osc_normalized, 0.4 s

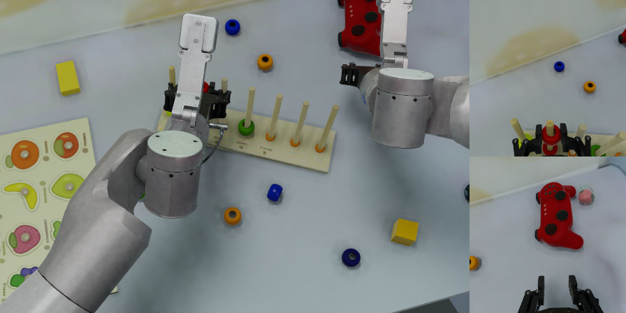R 542 -287 75, 63 -24 -74, -36 -93 0, 33. L 572 -33 89, 74 -29 -61, -40 -92 -5, 25. Camera 131 44 842, 39 -12 -91, -28 -96 0

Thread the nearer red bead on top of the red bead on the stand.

[0.000, 0.000, 0.000, 0.000, 0.000, 0.000, 0.08, -0.008, 0.008, -0.062, 0.000, 0.000, 0.000, 0.46]
